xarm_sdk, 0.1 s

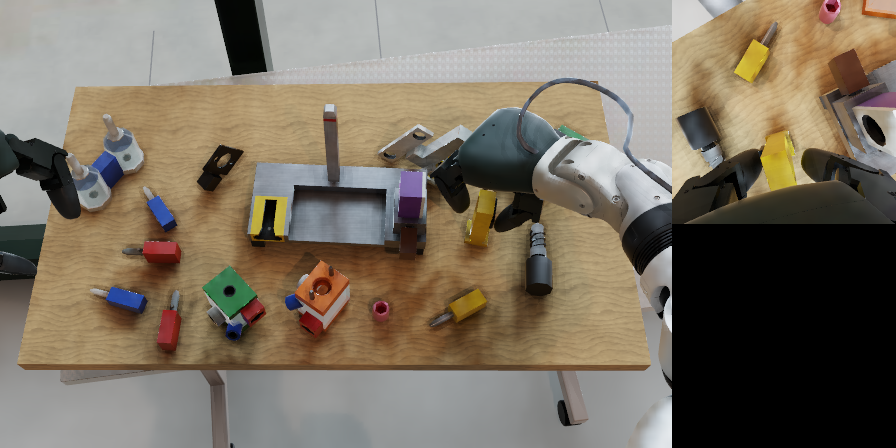R 361 -119 132, -21 13 -97, 49 87 1, 30, tips -26 59 124, -25 96 121, -53 37 50. L 279 261 248, -34 -59 -73, 92 -37 -13, 51, tips 22 50 121, 24 109 118, 49 35 46. Camera 1 3 803, 46 3 -89, 1 -100 -3
right.set_servo_cartesian([360.7, -118.7, 131.7, 179.1, -14.4, 150.8])
right.set_gripper_position(266)
right.move_thumb(-26.5, 59.0, 123.9)
right.move_index(-24.6, 95.7, 121.2)
right.move_middle(-52.5, 37.0, 50.2)
left.set_servo_cartesian([279.4, 261.4, 248.0, -170.2, 41.8, 74.6])
left.set_gripper_position(457)
left.move_thumb(22.0, 50.2, 120.7)
left.move_index(23.6, 109.0, 118.4)
left.move_middle(49.1, 34.7, 46.5)

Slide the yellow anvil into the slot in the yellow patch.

right.set_servo_cartesian([358.6, -118.6, 128.5, 179.7, -14.6, 151.1])
right.set_gripper_position(209)
right.move_thumb(-26.2, 60.4, 123.6)
right.move_index(-24.6, 95.9, 121.3)
left.set_servo_cartesian([279.5, 261.4, 247.7, -170.1, 41.8, 74.6])
left.set_gripper_position(501)
left.move_thumb(21.9, 50.5, 120.7)
left.move_index(23.6, 108.9, 118.4)
